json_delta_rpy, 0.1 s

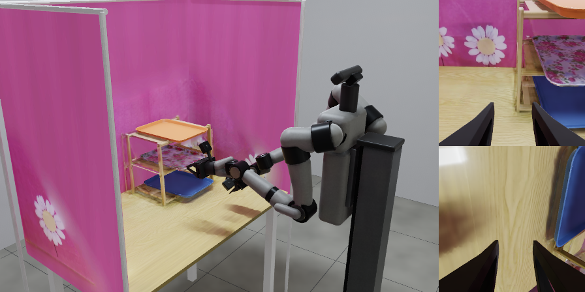R 559 -30 90, 62 3 -78, 78 3 62, 33. L 611 160 250, 98 2 -17, 2 -100 0, 36. Base. Camera -527 1444 965, 57 -74 -34, -79 -61 0

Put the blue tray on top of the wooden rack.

{"left": {"grip": 0.41}, "base": {"forward": 4.8, "left": -0.9, "turn_left": 0.0}}
